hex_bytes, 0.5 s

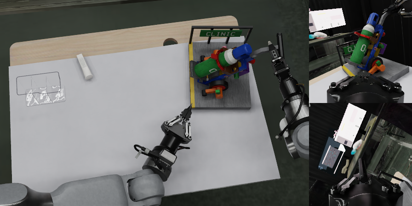R 324 1049 561, -23 12 97, 44 90 -1, 14. L 107 1173 428, 44 22 87, 85 19 -49, 0. Camera 1270, 0 94 35, 100 0 0

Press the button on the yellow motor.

800800800800800800E99800800800800800800FFF
